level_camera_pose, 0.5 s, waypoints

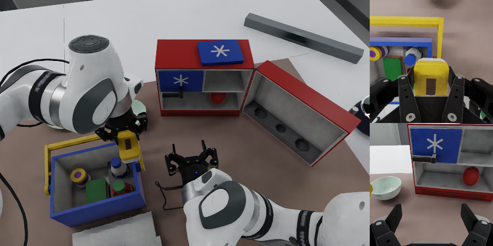R 13 649 353, -14 30 94, 99 0 15, 88. L -167 616 350, 0 100 -1, 96 0 29, 57. Camera 834, 0 83 55, 100 0 0
R503662338486530594599500515088 L458654337500600499596500529057

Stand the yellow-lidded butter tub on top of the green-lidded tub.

R512671355491535593600502509087 L441655325500600500597500525016
